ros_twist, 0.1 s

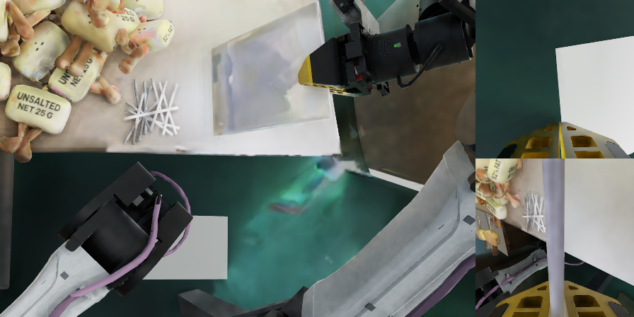R 300 -320 130, 7 68 -73, -13 -72 -68, 5. L 136 -104 -317, -11 -32 -94, -26 -91 34, 0. Camera 149 -26 710, 11 -29 -95, -21 -94 26

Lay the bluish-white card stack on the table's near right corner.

right_twist: {linear: {x: 0.001, y: -0.003, z: -0.072}, angular: {x: 0.07, y: 0.02, z: 0.00}}
right_gripper: {position: 0.000}
left_twist: {linear: {x: 0.000, y: 0.000, z: 0.000}, angular: {x: 0.00, y: 0.00, z: 0.00}}
left_gripper: {position: 0.000}
